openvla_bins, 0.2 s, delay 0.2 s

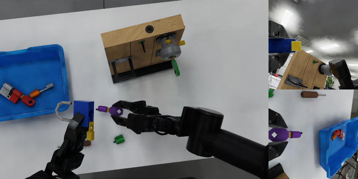R -61 74 1132, -73 -13 67, 14 -99 -3, 30. L -145 79 943, 36 -91 -22, 45 -4 89, 28. Camera 1178, 0 -22 -98

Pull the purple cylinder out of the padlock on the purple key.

128 129 133 128 128 128 0 128 128 128 128 128 129 0
